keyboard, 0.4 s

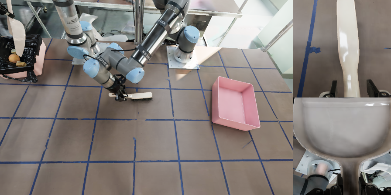R -727 494 790, 40 87 28, -56 0 83, 27. L -79 758 441, 42 90 5, 12 1 -99, 49. Camera 820, 7 86 50, 100 -8 0

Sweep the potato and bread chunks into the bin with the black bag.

R> d79 f15 s64 k3 q2 j4 x27 L> r26 z21
